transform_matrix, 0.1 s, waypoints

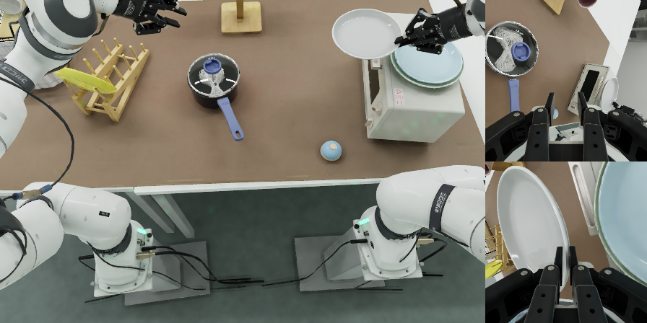R 401 -411 294, 35 55 -76, -40 -64 -65, 10. L 421 161 388, 31 -67 -68, 31 -61 73, 32. Camera -234 23 988, 41 0 -91, -4 -100 -2
right matrix: 0.850 -0.396 0.347 0.401 -0.527 -0.644 0.555 -0.411 0.003 -0.654 -0.756 0.294; gripper: 0.010
left matrix: 0.900 0.306 0.309 0.421 0.435 -0.607 -0.666 0.161 -0.017 0.733 -0.680 0.388; gripper: 0.032

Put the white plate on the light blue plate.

right matrix: 0.754 -0.497 0.429 0.360 -0.657 -0.566 0.498 -0.520 -0.004 -0.658 -0.753 0.292; gripper: 0.000
left matrix: 0.904 0.296 0.308 0.420 0.427 -0.623 -0.655 0.167 -0.002 0.724 -0.690 0.381
